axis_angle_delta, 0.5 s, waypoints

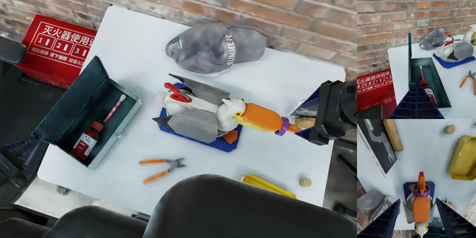R 382 -188 204, 0 18 -98, -100 2 0, 69. L 165 387 186, 89 -37 -26, -38 -92 1, 0. Camera 128 35 872, 25 8 -97, 29 -96 0

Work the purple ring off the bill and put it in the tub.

right position: -1.1 1.6 -0.6; rotation: -0.10 0.08 0.99 0.4; gripper: 7.0
left position: 1.1 3.4 0.0; rotation: 0.72 -0.69 0.05 0.3
